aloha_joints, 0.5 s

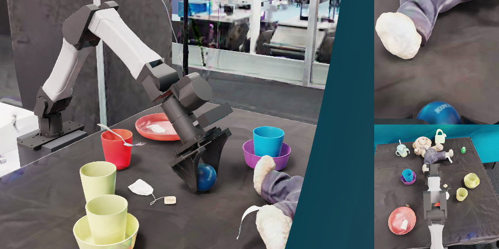R joints -3 125 91 -16 -1 0, 530 -30 20, 64 -3 -77, -5 -100 -1, 74. Camera 1081 -919 568, -52 77 -37, 83 56 0
[-0.061, 2.185, 1.592, -0.282, -0.010, 0.000, 1.00]

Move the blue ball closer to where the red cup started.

[-0.061, 2.188, 1.598, -0.272, -0.006, 0.000, 0.19]
